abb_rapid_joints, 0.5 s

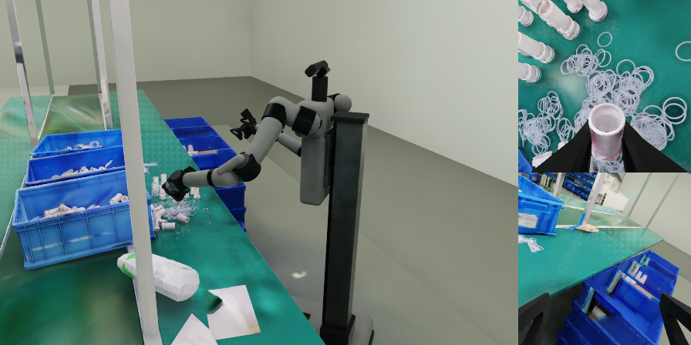R joints 20 21 20 -136 -3 26 -3, 561 -367 251, 97 -25 -1, -22 -88 42, 90. L joints -20 49 -22 -84 -7 -23 -59, 558 206 79, 24 -64 -73, -91 12 -41, 23. Torso joints 646. Base. Camera -439 1703 833, 37 -86 -34, -92 -39 0
T_ROB_R: MoveAbsJ [19.6,21.3,19.9,-135.6,-3.4,25.8,-2.6], vmax, fine, tool0;
T_ROB_R: g_MoveTo 89.6;
T_ROB_L: MoveAbsJ [-20.1,48.6,-22.3,-84.2,-6.9,-23.4,-58.6], vmax, fine, tool0;
T_ROB_L: g_MoveTo 22.9;
Set_torso [646.3];
Set_base [0.0,0.0,0.0];

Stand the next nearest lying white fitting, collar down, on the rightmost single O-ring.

T_ROB_R: g_MoveTo 89.3;
T_ROB_L: MoveAbsJ [-13.4,43.6,-20.3,-86.5,12.6,-7.8,-51.3], vmax, fine, tool0;
T_ROB_L: g_MoveTo 0.0;
Set_base [-0.2,-0.1,0.0];
